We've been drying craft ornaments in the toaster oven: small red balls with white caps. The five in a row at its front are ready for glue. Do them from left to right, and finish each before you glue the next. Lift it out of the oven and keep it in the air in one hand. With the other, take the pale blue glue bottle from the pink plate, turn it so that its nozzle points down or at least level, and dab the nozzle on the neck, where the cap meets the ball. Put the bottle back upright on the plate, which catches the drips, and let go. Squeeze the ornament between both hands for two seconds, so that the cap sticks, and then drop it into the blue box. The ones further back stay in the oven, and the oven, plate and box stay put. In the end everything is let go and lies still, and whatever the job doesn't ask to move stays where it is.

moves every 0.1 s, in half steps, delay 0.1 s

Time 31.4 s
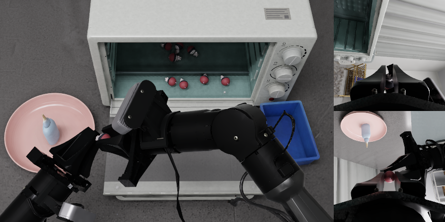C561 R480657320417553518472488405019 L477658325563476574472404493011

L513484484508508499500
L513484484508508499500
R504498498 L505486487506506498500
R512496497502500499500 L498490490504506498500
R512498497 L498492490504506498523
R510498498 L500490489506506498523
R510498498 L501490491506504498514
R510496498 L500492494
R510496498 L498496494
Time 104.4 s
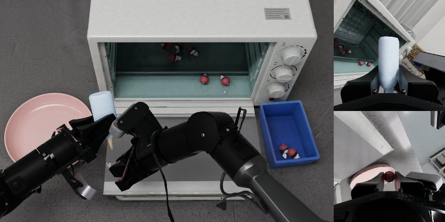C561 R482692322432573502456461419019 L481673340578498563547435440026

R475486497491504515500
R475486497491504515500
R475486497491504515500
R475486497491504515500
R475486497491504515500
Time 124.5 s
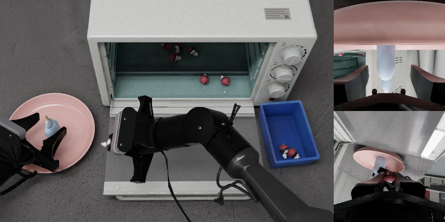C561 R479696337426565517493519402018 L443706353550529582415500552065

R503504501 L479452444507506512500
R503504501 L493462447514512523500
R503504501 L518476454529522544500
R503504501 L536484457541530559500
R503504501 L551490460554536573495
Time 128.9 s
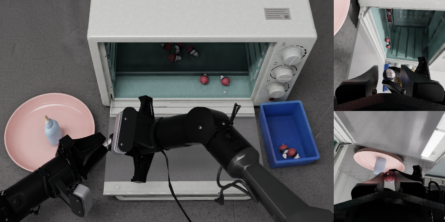C561 R479697337426565517493518402018 L475697338571518568510402517034

L505496502505502502495
L502494499504502500490
L501492497504502500490
L503492497504502500490
L503492497504502500490
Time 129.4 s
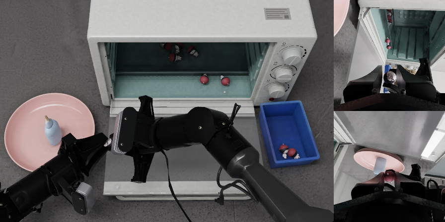C561 R479697337426565517493518402018 L476697339571519568510402516020

L501492497504502500491
L503492497504502500493
L503492497504502500493
L503492497504502500495
L503492497504502500495
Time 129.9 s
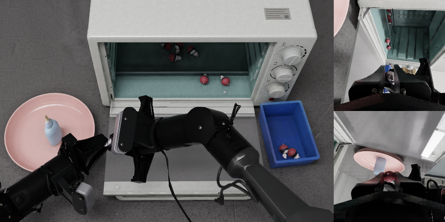C561 R479697337426565517493519402018 L476697339571519568511402516013

R496498500 L507492497504502498505
R488496498 L514494498
R488496498 L514494498
R488494498 L512492497
R488492496 L509490496
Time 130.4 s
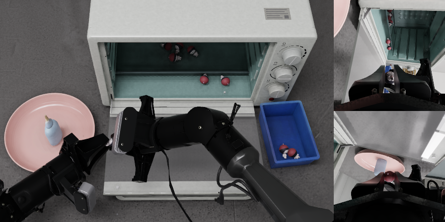C561 R480697337427566518493519402018 L476698340570519569511402516013

R488492496 L509488494
R488492496 L509488494
R488492496 L509488494
R488492496 L509488494
R485492495 L509488494
R488492498 L509488494
R490492497 L509490494
R490492497 L509490494
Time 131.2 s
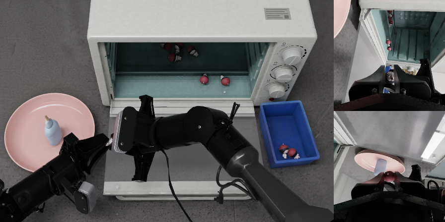C561 R480697338427566518493519402018 L476698340570519569511402516013

R490492497 L509490494
R490492497 L509490494
R490492497 L509490494
R490492497 L509492494
R490494497 L509492494
R492494497 L509492494
R492494497 L509492494
R492494497 L509492494
R492494497 L509492494
R492494497 L509492494
R492494497 L509492494
R492494497 L509492494
R492494497 L509492494
R492494497 L509492494
R500496500 L501496497500502500500
R508496503503502501500 L492498501500498500500
R507496501 L486500502498496501500
R505496502 L478502505496494502500
R504498500 L480504504496494502521
R504500500 L483504505496494502521
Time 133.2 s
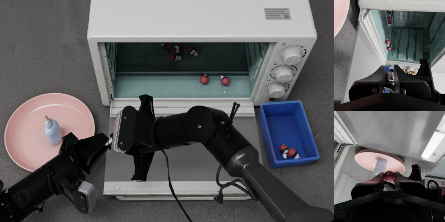C561 R479697337427566518493519402018 L476697340570519569510402516017

R507500501 L483506505499494503512
R510500503 L483508505497494503500
R510500504 L483510507497494503500
R510500504 L481510508497494503500
R510500504 L470510495497494503500
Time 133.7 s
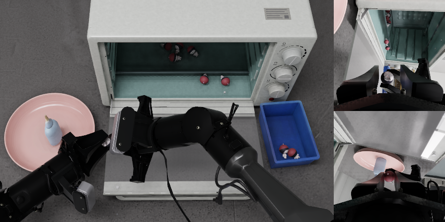C561 R479697337427566517493519402018 L476696340570518569510402516032

R510500504 L459508484497494503500
R510500504 L444508473494492500500
R510500504 L432512465488490498500
R525500507499506498500 L426516476472484483500
R539498510497512497500 L425518490458478472500
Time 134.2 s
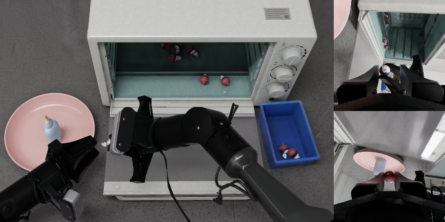C561 R479697337427566517493518402018 L470694335570517569508402516032

R566496519493524494500 L417522504442468452506
R588496525491534493500 L412524512431462442506
R616498530487546490500 L407528516425458431512
R635498536485556491500 L404528518423456428510
R648498539485562491500 L402524520425454427514
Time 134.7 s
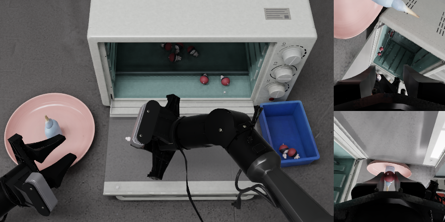C561 R493696340434570526475512404018 L456694335563521574468419550044

R653500541488566492500 L402520520427452426510
R655500541489568494500 L406526523430452425514
R656502542491568493500 L407532527433452426510
R656500542493568494500 L427552532445458438505
R658502544496568495500 L442572539452464451500
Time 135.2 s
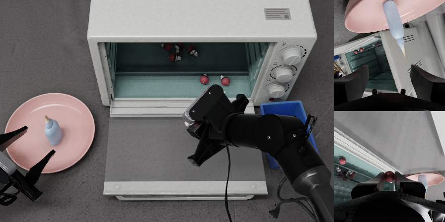C561 R525693346455576547432504427018 L442695338554526580422481559065

R657500542497570497500 L460578536469474472500
R660500543499570498500 L471570534481480486500
R660500543502570499500 L475550523490484497500
R660502543504568498500 L475534512493488503500
R646508540506560498500 L474526506493490503500
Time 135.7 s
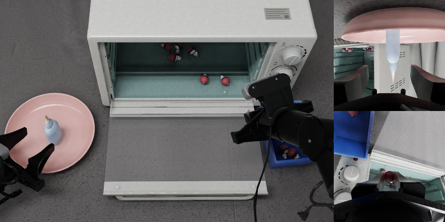C561 R552692352476577559407500462018 L440703343552528580416499555065

R634514536507554495500 L476526504493490503500
R598534529506538493500 L476526504493490503500
R570550523506524493500 L476526504493490505500
R544576519505512491500 L476526504493490503500
R531596518504504490500 L474526504493490503500
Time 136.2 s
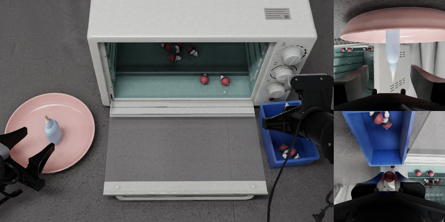C561 R570698355493576564400498492018 L441703343552528580416499555065

R522590517504500490500 L474526504493490503500
R519574516504498490500 L474524504493490503500
R518542517504498490520 L474524504493490505500
R518522517504500490520 L474524504493490505500
R518512517504500490512 L474524504493490505500
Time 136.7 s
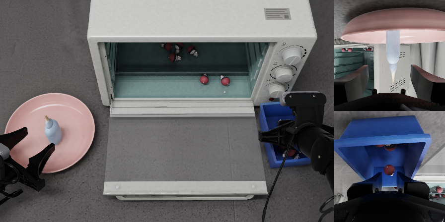C561 R571710355494577564400498493031 L441704343552528580416499555065

R516510513503498490500 L474524504493490503500
R516512513503498490500 L474524504493490503500
R515510511503498490500 L477522503495490504500
R516510513503498490500 L477520503495490504500
R516510513503498490500 L477520503495492504500
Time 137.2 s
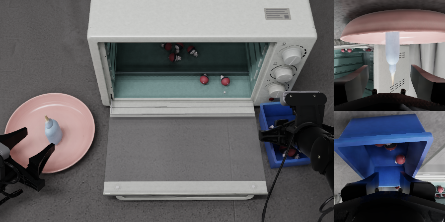C561 R571710356494576564400498494038 L440704343552528581416499554065

R515510511503498490500 L479522502493492503500
R516510513503498490500 L479522502493492503500
R516510513503498490500 L481520501494492502500
R515510511503498490500 L479520502494492502500
R516510513503498490500 L479520502494492502500
R516510513503498490500 L481520501494492502500
R515510511503498490500 L481520501494492502500
R515510511503498490500 L481520501494492502500
R516510513503498490500 L480520499494492502500
R516510513503498490500 L480520499494492502500
R516510513503498490500 L485518500494494502500
R515510511503498490500 L485518500494494502500
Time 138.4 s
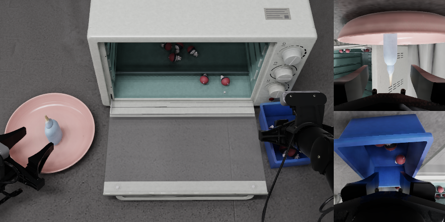C561 R571710356494576564400498494038 L440704344551529581415499553065

R516510513503498490500 L485516500494494502500
R515508509503498490500 L485516500494494502500
R515506509503498490500 L487516499494496502500
R515504509503498490500 L487514499494496502500
R512504508503498492500 L487514499496494502500
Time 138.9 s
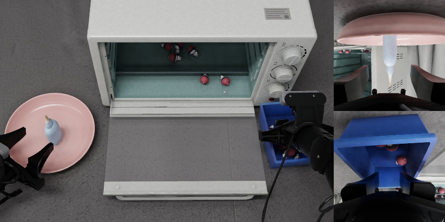C561 R571711356495576564400499493038 L439705344550529581415499553065

R512504508503498492500 L487514499496496502500
R512504508503498492500 L487514499497496503500
R512506508503498492500 L488514498494496502500
R512506508501498493500 L488514498496496502500
R511506506501498493500 L488514498496496502500
R511490506501498493500 L488514498496496502500
R511474506501498493500 L488512498496496502500
R511448506502500495500 L488512498496496502500
R514424507504500494500 L488512498496496502500
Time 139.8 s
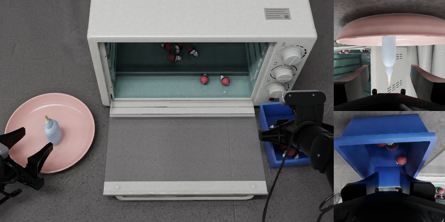C561 R571709356494577563400499493038 L439705344550529581415499553065

R500426511503500492500 L488512498496496502500
R487440512503500490500 L488512498496496502500
R451462513502500488500 L491512499
R424478516501498487500 L495510498
R395488523503502486506 L497508499
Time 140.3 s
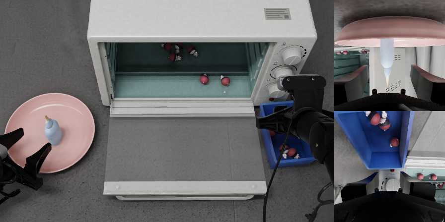C561 R564698357496577564400501493038 L438706344549530582414499552065

R381496531507508484506 L497506499
R381498538512518487500 L497504499
R387494542520524490500 L497504499
R400490552528530495500 L497504499
R408488559534534499500 L498504501
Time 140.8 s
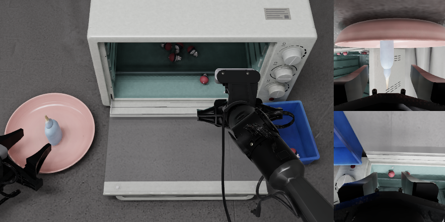C561 R539700361504575565400504502043 L438706344549530582414499552065

R437498569533530502500
R462506576532524498500
R494504569523514493500
R509498559520506490500
R517482541517500489500
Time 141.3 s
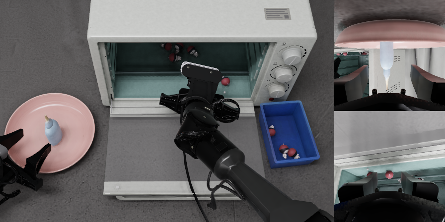C561 R525707372513568572402497520043 L438706344549531582414499552065

R520468528514500488500
R520462522514500488500
R520460518514500486500
R521462515512500487500
R521464515512498487500
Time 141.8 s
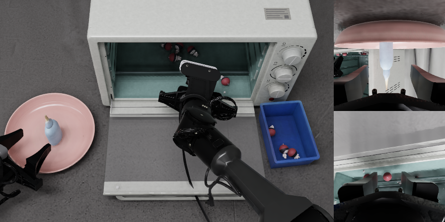C561 R524708375513567573402496521043 L438706344549531582414499551065

R521464515512498487500
R521464515512500487500
R521464515512500487500
R521464515512500487500
R521464515512500487500
R521464515512500487500
R521468513512500487500
R517476510509500490500
R511482506506500493500
R508484503504500494500
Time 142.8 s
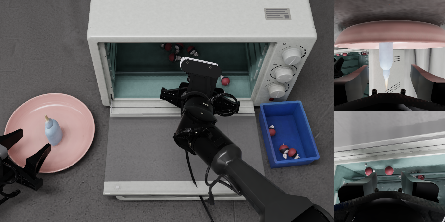C561 R526706376515564575402499520043 L438706344549531582414499551065

R507486501505500496500
R507486501505500496500
R507486501505500496500
R507486501504498494500
R507488501502498495500
R507488501
R507488501
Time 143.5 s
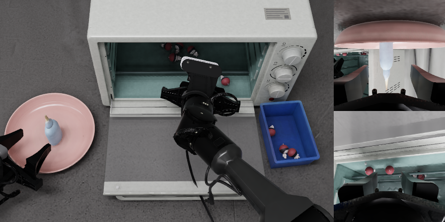C561 R526706377515563576402499521043 L438707344549531582414499551065

R505488502
R504488500
R504488500
R504488500
R504488500
R504488500
R504488500
R504490500
R503494501
R503496501
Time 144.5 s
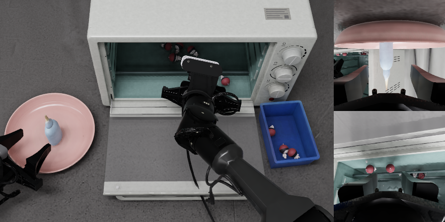C561 R526705377516563576402500520043 L438707344549531582414499551065

R503496501
R503506514 L512502513
R504514526502500499500 L523504525502502499500
R506524541 L534506542
R503534549498498501500 L540502555506504500500
R501532545 L535498553506504500500
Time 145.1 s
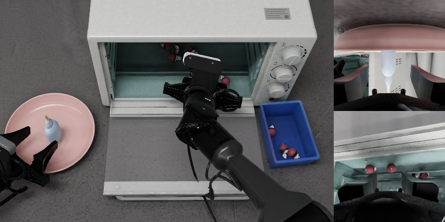C561 R528706381516563576402499522043 L441709348549532581414500552065

R498526538 L529496544507502501500
R496518528 L520492533507502501500
R496514521 L517490526507502501500
R495512513 L511484517506502500495
R494510507 L508482510505502502495
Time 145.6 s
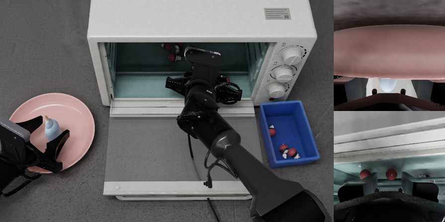C561 R529711386517564575402501521043 L445712355549531581415500552064

R494508502500498504495 L507482506505502502490
R494508502500498504495 L507482506505502502490
R496508502499498503490 L507480506506504500490
R496508500499498503490 L506478504506504500490
R494508500499498503490 L506478504506504500490
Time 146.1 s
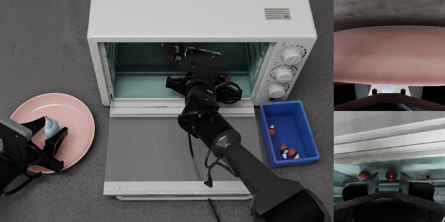C561 R529711387516564575402500521031 L445712355549532581414500552046

R494506500499498503490 L506480504506504500490
R494506500499498503490 L506478504507504501490
R494506502501498502490 L508480503507504501490
R494506502501498502490 L506480504506504500490
R494506502501498502491 L505480502506504500490
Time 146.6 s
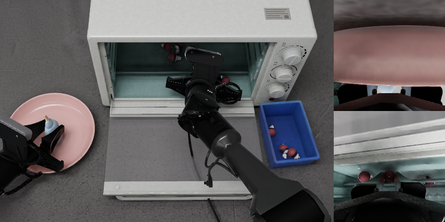C561 R529711387516564575402500521019 L445712355549532581414500552029

R496506502501498502495 L506478504506504500490
R494506502501498502495 L508478503506504500490
R494506502501498502495 L508478503506504500495
R496506502500498500505 L507478501507504501495
R496506502 L505478502507504501495
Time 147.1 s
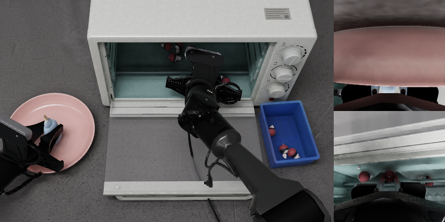C561 R529711387516564575402500521019 L445712355549532581414500552025

R496506502 L508478503506504500505
R496506502 L508478503506504500500
R496506502 L505478502506504500500
R496506502 L505478502507504501500
R496506502 L506478504507504501500
R497506499 L508478503507504501500
R497504499 L505480502506504500500
R497504499 L505480502506504500500
R497506499 L506478504506504500500
R497506499 L508478503506504500500
R497506499 L508478503506504500500
R497504499 L505478502507504501500
R497492486 L506478504507504501500
R495480476 L506478504506504500500
R485468441 L505462502506504500500
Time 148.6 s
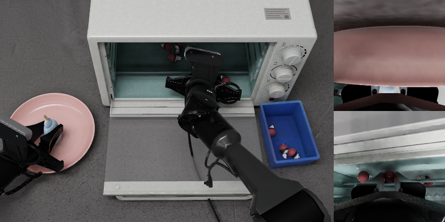C561 R528711387515564576402500520019 L445712355549532581414500552025

R477458412498500501500 L505442502506504500500
R454452391491484506500 L505410502507504501500
R428454382486468508500 L505382502510504503500
R408460386482448509500 L514380497526510522500
R394468394481436512500 L522392491540518540500
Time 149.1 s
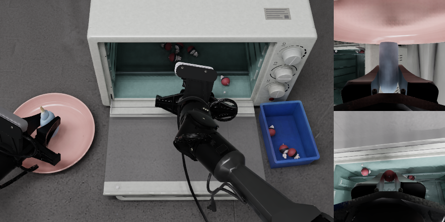C561 R520703369506568574401498510019 L446702356549531581415499552025

R384472400486430514500 L531406487559526565500
R378472403492426516500 L540412486570530577500
R374470402498426520500 L543416484580530584500
R369466402503428523500 L543418484583530587500
R370462404511432526500 L543416483586526584500
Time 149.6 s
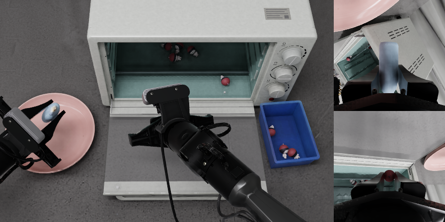C561 R500696348468573560407489464019 L452689354554523581440443556025

R369460407514436529500 L543414483587526581500
R382460418516446528500 L544412482591522580500
R396460430516458528500 L544412482590520578500
R421466448512472525500 L544410482594516576500
R437470463511482521500 L544410480594514576500
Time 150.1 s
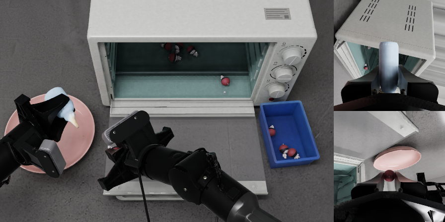C561 R479691330438564545432485428019 L460679351560511579498401516025

R460476482506492519500 L544412480594512572500
R474480495502500516500 L541412479593510570500
R484484502498504516500 L537422479582506559500
R484486504497506514500 L530430479572504549500
R486486503497506514500 L523452478551502531500
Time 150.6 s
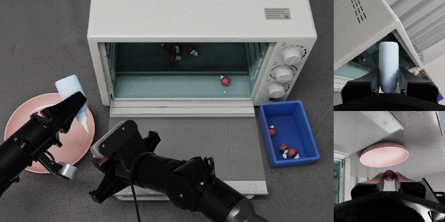C561 R474690326432560542439486422019 L467669348566500575546421460025

R487486505497506514500 L516468476537502517500
R486486503497506514500 L511490474521502504500
R487486505497506514500 L508506471512502497500
R487486505497506514500 L505498476509502494500
R487486505497506514500 L505484485509502494500
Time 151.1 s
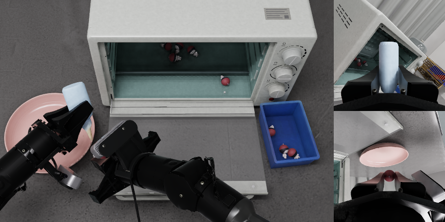C561 R474690326432560542439486422019 L470671345567496574555436447025

R487486505497506514500 L504472490508504493500
R487486505497506514500 L505470491506504493500
R487486505496506512500 L505472491506504493500
R487486505496506512500 L505472491506504493500
R487486505497506514500 L505472491506504493500
R487486505497506514500 L505472491506504493500
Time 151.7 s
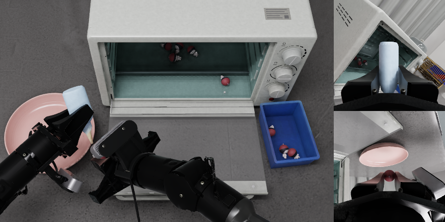C561 R474690326432560542439486422019 L470672344567496574556436446025

R487486505497506514500 L505472491506504493500
R487486505497506514500 L505472491506504493500
R487488505496506512500 L504476494504502494500
R487486505496506512500 L503482497
R487486505497508514500 L502488499
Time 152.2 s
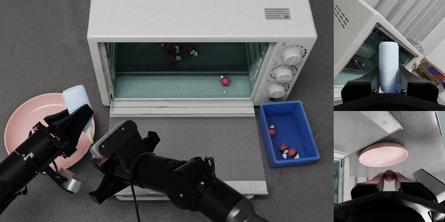C561 R474690326432560542440486422019 L470670343568493573554436445025

R487488505497506514500 L500490500
R487486505497506514500 L501490502
R487486505496506512500 L501494502
R487488505496506512500 L501496502
R489486505496506512500
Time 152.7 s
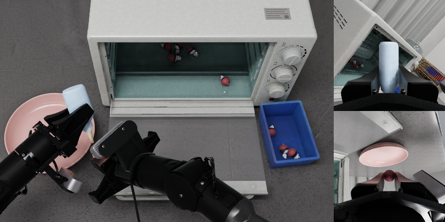C561 R474690326432560542439486422019 L470669343568493573553436444025

R487486505496506512500 L500496500
R487486505496506512500 L498496501
R487486505497506514500
R486486503497506514500
R487486505497506514500
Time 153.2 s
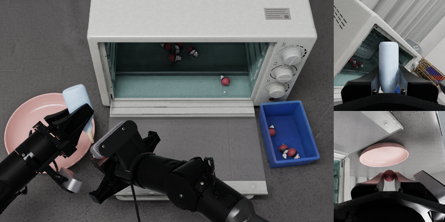C561 R474690326432560542439486422019 L470669343568492573553436444025

R487486505496506512500
R487486505496506512500
R487486505497506514500
R486486503497506514500
R486486503497506514500
R487486505495506515500
R487486505496506512500
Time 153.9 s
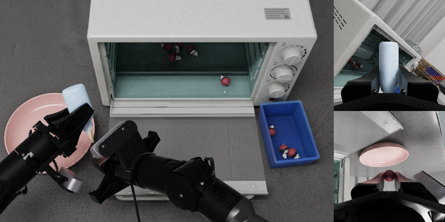C561 R474690326432560542439486422019 L470668343568492573553436444025

R487486505496506512500
R487488505496506512500
R487486505497506514500
R487486505497506514500
R487486505495506513500
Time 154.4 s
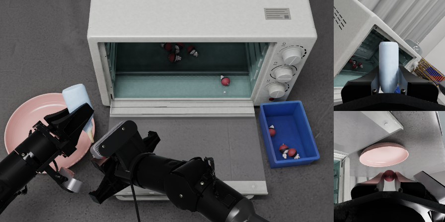C561 R474690326432560542439486422019 L470668343568492573553436444025

R487486505496506512500
R487486505497506514500
R487486505496506512500
R487486505496506512500
R487486505495506515500
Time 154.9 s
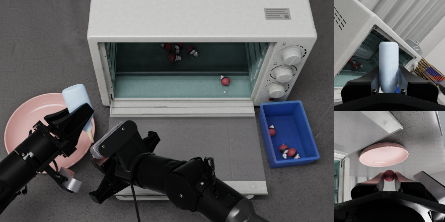C561 R474690326432560542439486422019 L470668343568492573553436444025

R486486503495506515500
R487486505496506512500
R489486505496506512500
R489486505496506512500
R487486505496506512500
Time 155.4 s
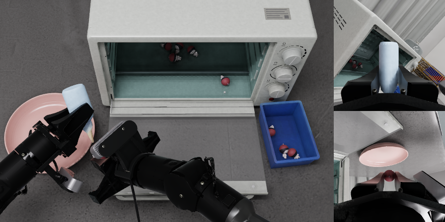C561 R474690326432560542439486422019 L470668343568492573553436444025

R487486505496506512500
R487486505497506514500 L503514497
R487486505497506514500 L506526493
R487486505497506514500 L508542488
R487486505496506512500 L511554485
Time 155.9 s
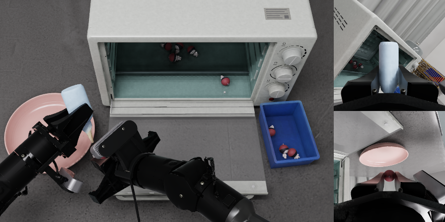C561 R474690326432560542439486422019 L470669343567491574553436444025

R487486505496506512500 L510554487
R487486505496506512500 L511548489
R487486505497506514500 L509538490
R487486505497506514500 L509532490
R486486503495506515500 L510524492
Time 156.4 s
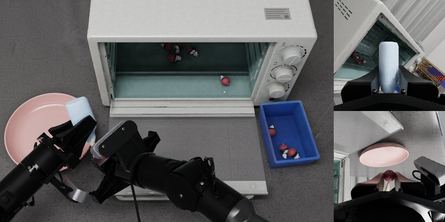C561 R474690326432560542439486422019 L471676341566491574553436445025

R487486505495506515500 L510518492
R487486505496506512500 L509514494
R489486505496506512500 L509514494
R490488506496508512500 L509514494
R487486505496506512500 L509514494
